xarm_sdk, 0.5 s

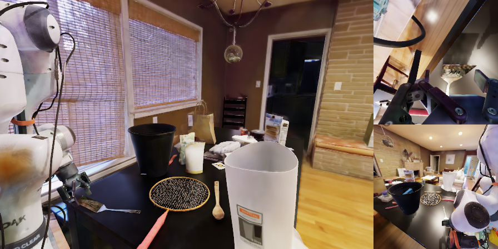R 209 214 45, 24 -36 -90, 79 61 -4, 79. Camera 8 -600 539, 70 68 -22, 70 -71 1
arm.set_servo_cartesian([209.0, 214.3, 45.4, -177.8, 25.8, 128.9])
arm.set_gripper_position(757)

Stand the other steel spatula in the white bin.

arm.set_servo_cartesian([213.9, 220.0, 33.3, -177.4, 25.8, 128.4])
arm.set_gripper_position(759)
